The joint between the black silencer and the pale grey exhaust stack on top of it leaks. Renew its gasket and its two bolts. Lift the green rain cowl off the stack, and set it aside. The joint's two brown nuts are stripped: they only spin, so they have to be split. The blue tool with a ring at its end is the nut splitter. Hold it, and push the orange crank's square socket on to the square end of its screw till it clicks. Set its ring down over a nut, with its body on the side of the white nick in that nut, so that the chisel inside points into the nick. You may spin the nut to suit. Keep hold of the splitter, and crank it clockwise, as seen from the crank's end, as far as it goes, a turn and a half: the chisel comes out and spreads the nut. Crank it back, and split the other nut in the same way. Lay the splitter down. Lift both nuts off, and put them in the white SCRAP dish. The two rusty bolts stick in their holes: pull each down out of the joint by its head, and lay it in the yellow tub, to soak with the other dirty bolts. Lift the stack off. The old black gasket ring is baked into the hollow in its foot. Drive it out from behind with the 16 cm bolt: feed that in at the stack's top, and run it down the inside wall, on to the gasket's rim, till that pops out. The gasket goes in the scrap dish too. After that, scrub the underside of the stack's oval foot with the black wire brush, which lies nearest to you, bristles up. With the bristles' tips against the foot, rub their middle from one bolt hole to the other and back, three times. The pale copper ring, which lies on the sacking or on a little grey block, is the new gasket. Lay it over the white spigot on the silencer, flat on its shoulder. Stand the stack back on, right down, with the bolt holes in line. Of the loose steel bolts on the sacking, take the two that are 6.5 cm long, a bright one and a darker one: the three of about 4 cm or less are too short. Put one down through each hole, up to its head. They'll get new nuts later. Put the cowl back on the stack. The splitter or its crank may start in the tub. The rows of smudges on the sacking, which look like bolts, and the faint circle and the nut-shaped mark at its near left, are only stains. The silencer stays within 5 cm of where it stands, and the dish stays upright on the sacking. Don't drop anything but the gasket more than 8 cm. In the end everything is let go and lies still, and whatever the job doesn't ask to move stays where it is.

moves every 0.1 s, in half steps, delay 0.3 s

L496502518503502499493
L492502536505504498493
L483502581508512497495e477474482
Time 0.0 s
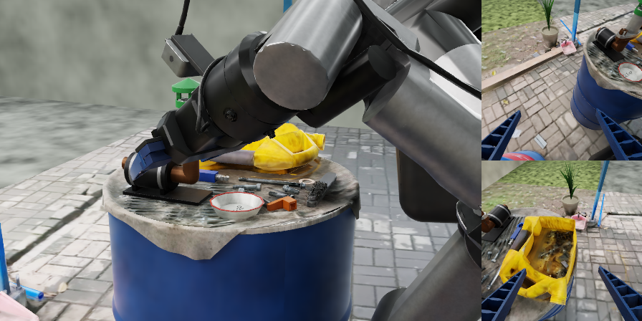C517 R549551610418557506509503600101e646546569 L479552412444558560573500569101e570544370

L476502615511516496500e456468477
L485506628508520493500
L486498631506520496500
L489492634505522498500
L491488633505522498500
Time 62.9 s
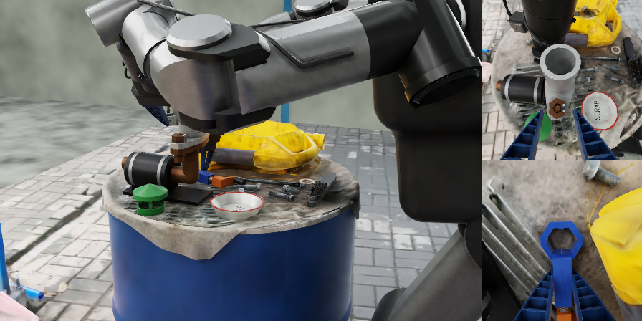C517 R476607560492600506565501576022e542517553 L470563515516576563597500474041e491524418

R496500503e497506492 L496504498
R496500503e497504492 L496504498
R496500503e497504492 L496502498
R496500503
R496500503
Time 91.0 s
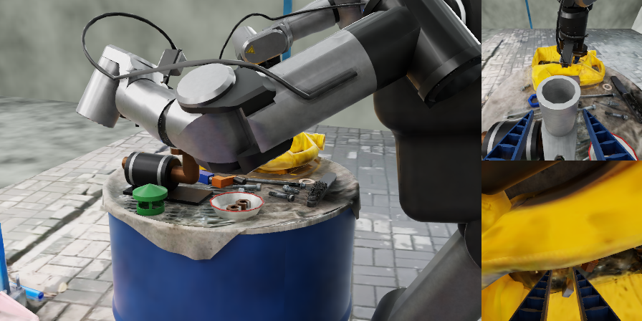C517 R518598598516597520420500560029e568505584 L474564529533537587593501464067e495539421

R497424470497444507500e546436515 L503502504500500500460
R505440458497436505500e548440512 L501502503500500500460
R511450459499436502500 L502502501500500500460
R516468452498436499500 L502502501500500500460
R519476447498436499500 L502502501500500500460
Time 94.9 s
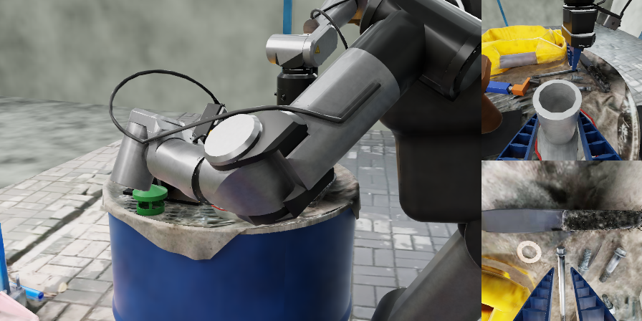C517 R531604547502600499466499406023e573502587 L497587513548537579585501448047e506552409

R500508500e501518503
R499504502502500501478e503516504
R500502500500500500478
R501500498500500500490
R500500500501500498491
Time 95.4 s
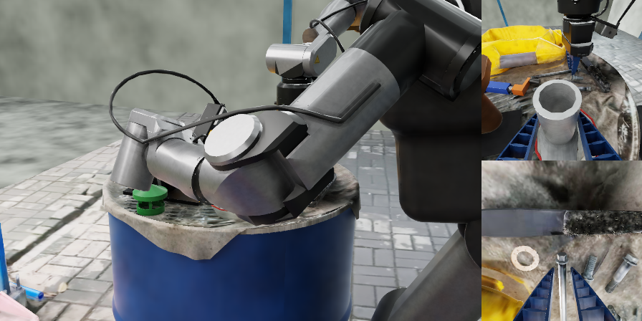C517 R531607547502600499466500406010e572505587 L497587513548537579585501448047e506552409

R500500500501500498491
hold
R500490500
R500478500
R482448491489504504491
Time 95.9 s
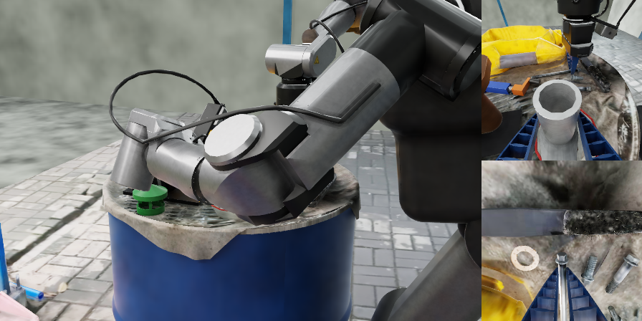C517 R531607547502600500466501406010e573505588 L497587513548537579585501448047e506552409

R467424482481508507491
R443414470466522506491
R430414462452532503491
R429416468449538500491
R441422474451538492491e512524508
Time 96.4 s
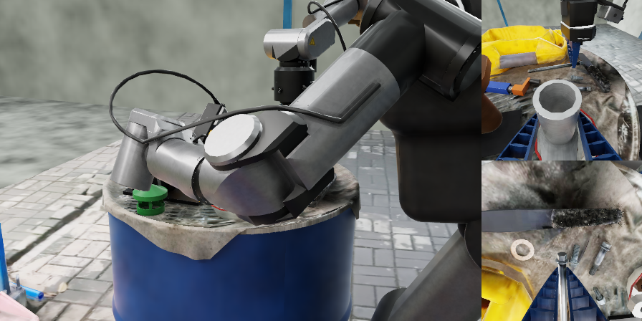C517 R527594542502599484460486409010e576502589 L497587513548537579585501448047e506552409

R450426478453538486491e505530504
R456428477452538484491
R460432476453538482491
R465434476454538480491
R469438476454536476491
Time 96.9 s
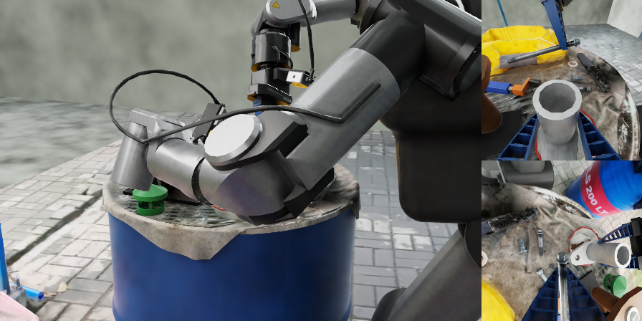C517 R513574533497582442431456442010e579505590 L497587513548537579585501448047e506552409

R470438475454536476491
R471442473454534476491
R474442472454532476491
R473446469453532473491
R474448466450530474491
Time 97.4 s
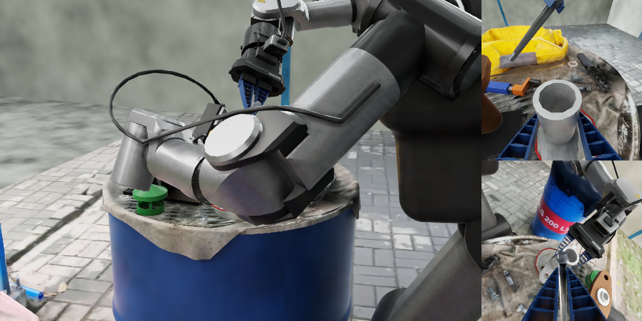C517 R505557525488552415409459488010e579511591 L497587513548537579585501448047e506552409

R480452459450528476491e521546503
R481452457450526476491
R485460462456520481491
R489470468463516484491
R493480477477510489491
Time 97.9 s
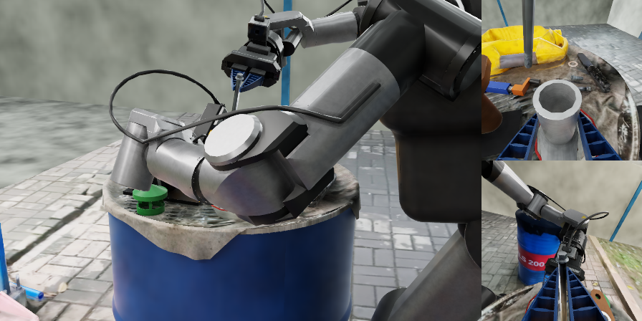C517 R498544516471516406405486527010e583518592 L497587513548537579585501448047e506552409

R498486486486506493491
R498490495492502498491
R501496498
R499496502
R499496502
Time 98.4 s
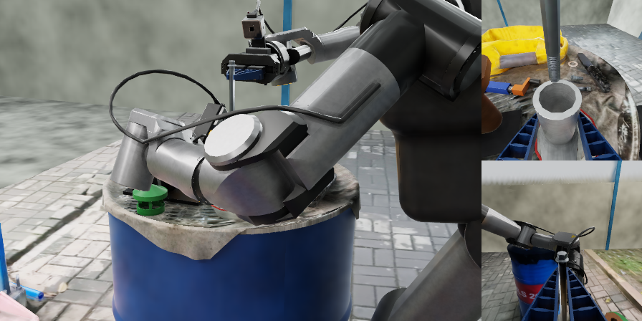C517 R496539510463500407407501537010e585524591 L497587513548537579585501448047e506552409

R497496501
R497496501
R499496502
R499496502
R499496502
R499496502
R499496502
R499496502
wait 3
R499508502
R501518503
R503546504
R505568504
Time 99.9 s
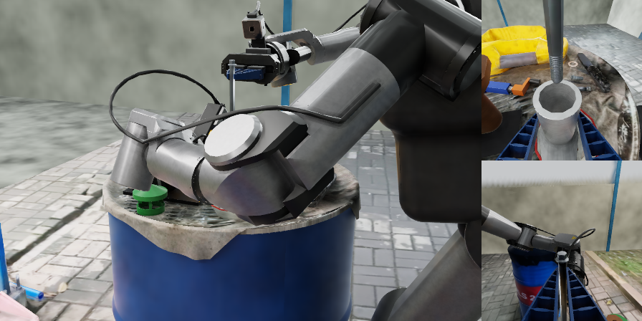C517 R496539511463500407407500537010e585526591 L497587513548537579585501448047e506552409

R505578504
R505576503
R504570502
R503562499
R501546498e502536486
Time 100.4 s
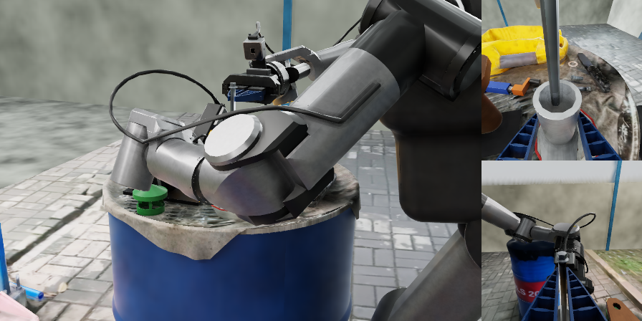C517 R497554512463499407407500537010e585532589 L497587513548537579585501448047e506552409

R503536499e504530487
R500522500
R501518498
R501512498
R501506498
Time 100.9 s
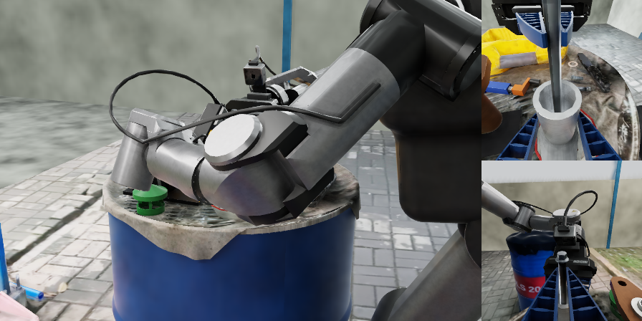C517 R497564512463499407407501537010e584539586 L497587513548537579585501448047e506552409

R501504498
R504504497
R504504497
R501502498
R501502498
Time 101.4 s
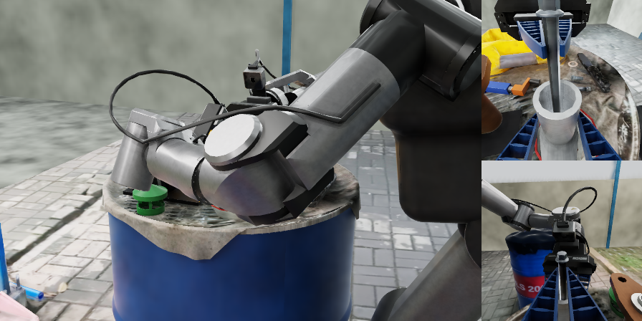C517 R497566512463500407407501537010e584539586 L497587513548537579585501448047e506552409

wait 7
R501488498
R499474497
R497438496
R495410497
R495390496
R495384496503500504491
R507422499526490510491
R519466502550478515491e481426511
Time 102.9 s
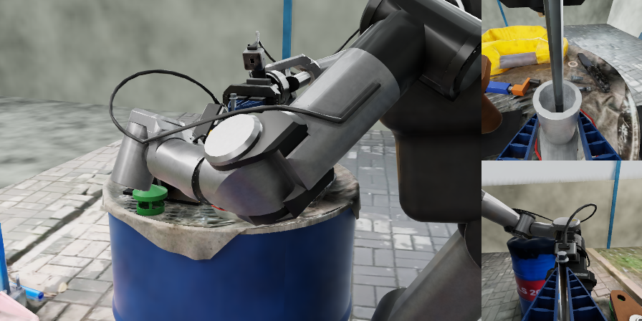C517 R497550511463500407407502537010e585532589 L497587513548537579585501448047e506552409

R523494509558474519491e474434503
R519502511554474522491
R522518519554472522491
R523524522553468523491
R522532528551468522491
